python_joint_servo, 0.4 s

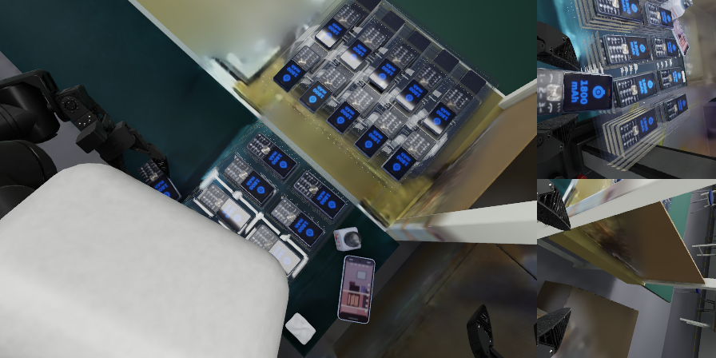R joints 3 -8 -46 -129 31 46 93, 386 -441 259, 76 32 -57, 41 -91 3, 92. L joints 55 42 21 -106 -1 -37 -72, 90 255 87, -8 -78 -62, -98 18 -9, 55. Camera 183 -34 891, 13 12 -99, 69 -73 0
right.servo_j([0.045, -0.144, -0.803, -2.252, 0.542, 0.807, 1.621])
right.gripper.move(0.092)
left.servo_j([0.954, 0.738, 0.358, -1.846, -0.015, -0.646, -1.262])
left.gripper.move(0.055)

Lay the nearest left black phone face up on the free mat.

left.servo_j([0.640, 0.842, 0.265, -1.500, 0.072, -0.475, -1.252])
left.gripper.move(0.040)
